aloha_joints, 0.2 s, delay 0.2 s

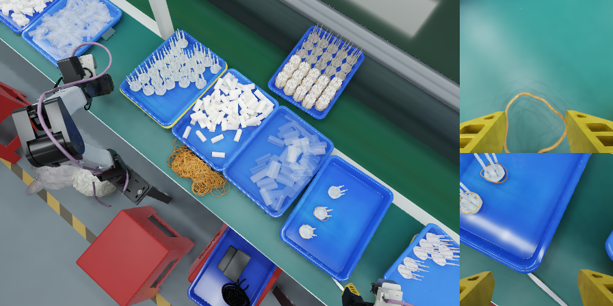R joints -8 39 39 -57 -23 -31, 189 -362 160, 55 32 -77, 50 -87 0, 62. L joints 57 84 34 -2 6 4, 201 681 51, 42 47 -78, 77 -63 3, 45. Camera 92 3 947, 21 16 -96, 62 -78 0
[0.994, 1.466, 0.601, -0.034, 0.097, 0.067, 0.47, -0.144, 0.675, 0.679, -0.998, -0.406, -0.542, 0.65]

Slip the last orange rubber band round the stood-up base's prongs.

[1.007, 1.452, 0.633, 0.023, 0.124, 0.104, 0.43, -0.144, 0.675, 0.679, -0.998, -0.406, -0.542, 0.66]
